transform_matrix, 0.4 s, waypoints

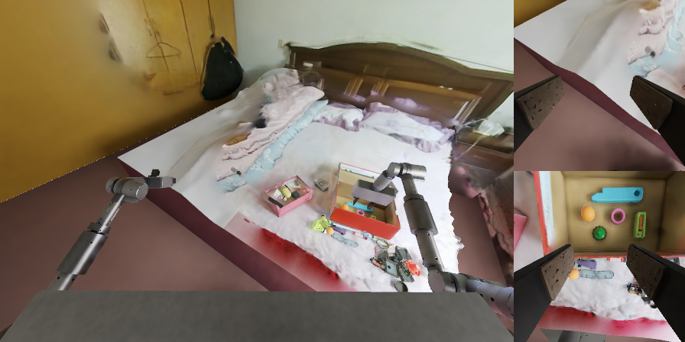R 614 -530 195, 18 -9 -98, -40 -91 1, 59. L 663 443 306, 72 0 -69, 1 -100 2, 78. Base. Camera 81 2 918, 73 0 -68, 0 -100 1
right matrix: 0.896 -0.404 0.183 0.614 -0.394 -0.915 -0.086 -0.530 0.203 0.005 -0.979 0.195; gripper: 0.059
left matrix: 0.690 0.014 0.723 0.663 0.021 -1.000 -0.001 0.443 0.723 0.015 -0.691 0.306; gripper: 0.078
base: 0.000 0.000 0.000

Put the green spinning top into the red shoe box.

done
